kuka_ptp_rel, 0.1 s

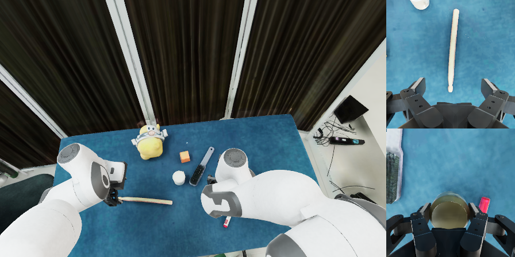R joints 46 0 -28 -162 4 162 -12, 354 -136 68, 0 3 -100, -33 -94 -2, 57. L joints 5 -15 1 -160 -17 138 69, 352 259 147, -6 -21 -98, -100 9 5, 85. Camera 66 -2 1110, 49 -3 -87, -7 -100 -1

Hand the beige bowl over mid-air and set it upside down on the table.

R: PTP_REL {A1 -0.28, A2 0.55, A3 0.51, A4 0.12, A5 0.67, A6 0.39, A7 -0.38}
R: GRIP(16.9)
L: PTP_REL {A1 0.42, A2 0.06, A3 -0.38, A4 -0.30, A5 0.62, A6 0.69, A7 -0.12}
L: GRIP(85.0)
